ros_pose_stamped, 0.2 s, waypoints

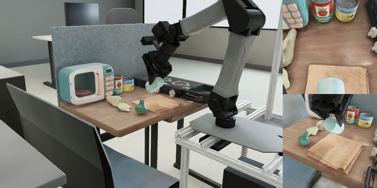R 340 -25 103, 67 -5 -74, -7 -100 0, 41. Camera -388 761 379, 69 -67 -29, -70 -72 0
pose: {position: {x: 0.3405, y: -0.0250, z: 0.1034}, orientation: {x: 0.933, y: -0.033, z: 0.357, w: 0.012}}
gripper: {position: 0.0412}

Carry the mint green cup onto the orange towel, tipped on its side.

pose: {position: {x: 0.3247, y: -0.0186, z: 0.0906}, orientation: {x: 0.976, y: -0.024, z: 0.218, w: 0.012}}
gripper: {position: 0.0000}
